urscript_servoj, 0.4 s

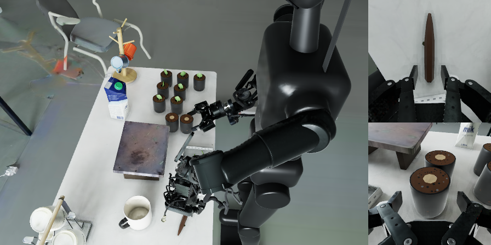R joints -15 -11 50 80 20 11 17, 322 -179 43, 87 26 -42, 29 -96 0, 88. L joints -73 24 32 -82 -41 25 21, 290 240 24, 0 0 -100, 97 -22 0, 44. Camera 240 753 1057, 8 -67 -73, -99 -12 0
servoj([-0.2548, -0.1914, 0.8810, 1.3914, 0.3419, 0.1956, 0.2961]) # right
rq_move(2) # right
servoj([-1.2701, 0.4167, 0.5601, -1.4233, -0.7085, 0.4360, 0.3738]) # left
rq_move(130) # left

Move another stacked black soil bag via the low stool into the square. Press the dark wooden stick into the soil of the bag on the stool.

servoj([-0.1737, -0.1411, 0.8829, 1.2927, 0.3542, 0.1959, 0.2775]) # right
rq_move(21) # right
servoj([-1.2445, 0.3979, 0.5638, -1.3875, -0.7035, 0.4209, 0.3689]) # left
rq_move(149) # left
